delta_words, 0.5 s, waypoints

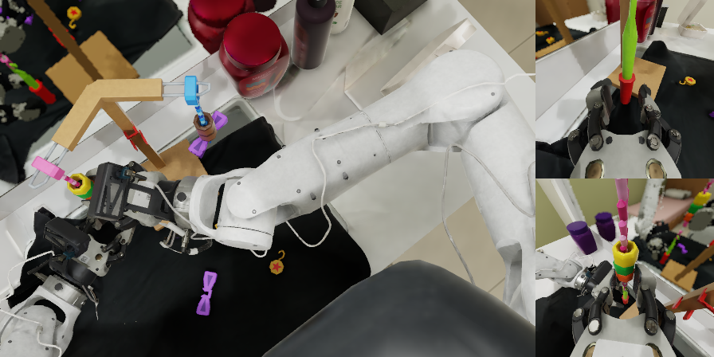R -261 739 143, -97 21 15, 15 0 99, 30. L -268 925 136, 49 17 86, 87 -5 -49, 43. Camera 980, 0 98 21, 100 0 0

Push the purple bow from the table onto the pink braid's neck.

R right 0 tipaway 0 close 30 L left 2 up 6 near 36 tipaway 0 open 1
